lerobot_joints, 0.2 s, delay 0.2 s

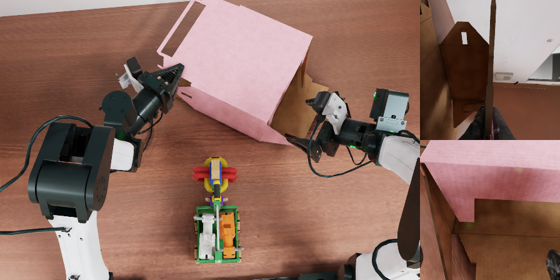R joints -16 99 41 -1 -58 -55, 352 -194 94, 48 74 -47, 85 -53 1, 96. L joints -10 126 49 76 31 -90, 482 73 128, 75 -66 -2, 2 -1 100, 2. Camera 38 20 909, 33 -1 -94, -7 -100 -1
{"right_j1.pos": -15.6, "right_j2.pos": 98.8, "right_j3.pos": 40.9, "right_j4.pos": -0.7, "right_j5.pos": -57.7, "right_j6.pos": -55.3, "right_grip.pos": 100, "left_j1.pos": -10.2, "left_j2.pos": 126.2, "left_j3.pos": 48.9, "left_j4.pos": 76.3, "left_j5.pos": 31.4, "left_j6.pos": -89.6, "left_grip.pos": 3}

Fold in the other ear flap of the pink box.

{"right_j1.pos": -13.2, "right_j2.pos": 105.6, "right_j3.pos": 34.2, "right_j4.pos": 14.5, "right_j5.pos": -57.1, "right_j6.pos": -50.8, "right_grip.pos": 100, "left_j1.pos": -10.7, "left_j2.pos": 126.0, "left_j3.pos": 48.7, "left_j4.pos": 75.9, "left_j5.pos": 31.3, "left_j6.pos": -89.7, "left_grip.pos": 0}
